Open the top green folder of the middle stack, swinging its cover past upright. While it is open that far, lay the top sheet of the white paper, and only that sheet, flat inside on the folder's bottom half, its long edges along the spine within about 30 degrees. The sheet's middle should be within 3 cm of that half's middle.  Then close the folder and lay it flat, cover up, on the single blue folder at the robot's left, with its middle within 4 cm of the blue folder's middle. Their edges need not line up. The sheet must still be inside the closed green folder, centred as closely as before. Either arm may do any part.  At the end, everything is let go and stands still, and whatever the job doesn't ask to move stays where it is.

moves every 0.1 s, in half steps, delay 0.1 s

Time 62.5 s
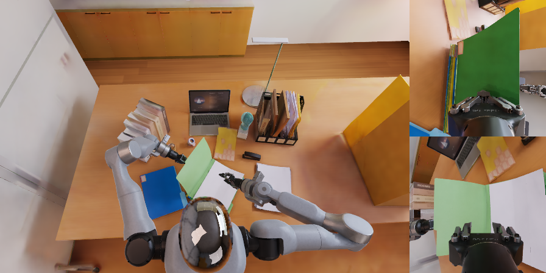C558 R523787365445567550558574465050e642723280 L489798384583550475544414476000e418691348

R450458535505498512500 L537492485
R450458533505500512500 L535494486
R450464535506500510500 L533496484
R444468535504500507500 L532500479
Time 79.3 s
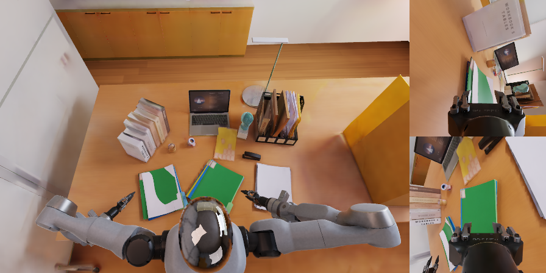C558 R556804345444566550557575465050e633676279 L395818351552532579541410510058e363706296

L504490499
L503494505
L503494505
L505494505
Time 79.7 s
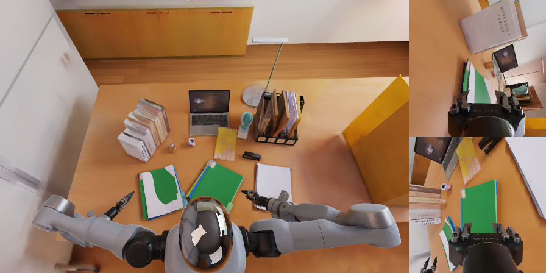C558 R556804345444566550557575465050e633676279 L396816351550533580542410511060e363702295

L503494505
L503496505
L501498504
hold
hold
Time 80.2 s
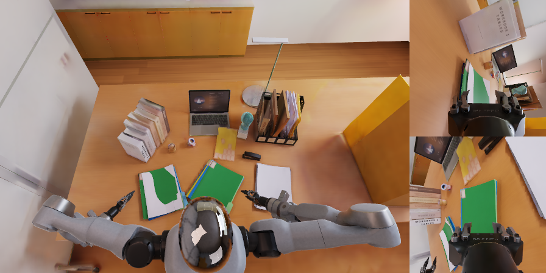C558 R556804345444566550557575465050e633676279 L396815351550532580541410510060e363702295

hold
hold
hold
hold
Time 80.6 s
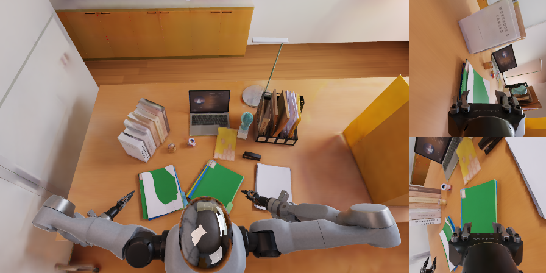C558 R556804345444566550557575465050e633676279 L396815351550532580541409510060e363702295

hold
hold
hold
hold
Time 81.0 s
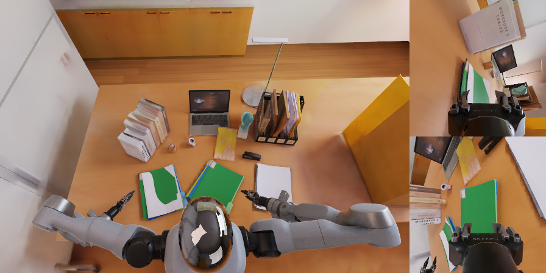C558 R556804345444566550557575465050e633676279 L396815351550532580541409510060e363702295

hold
hold
hold
hold
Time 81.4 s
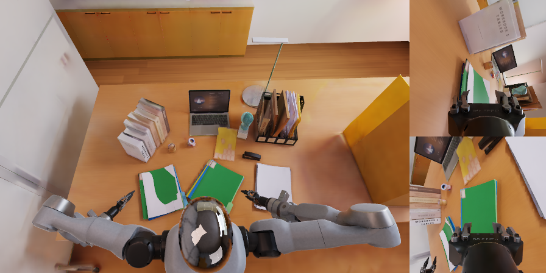C558 R556804345444566550557575465050e633676279 L396815351550532580541409510060e363702295

done
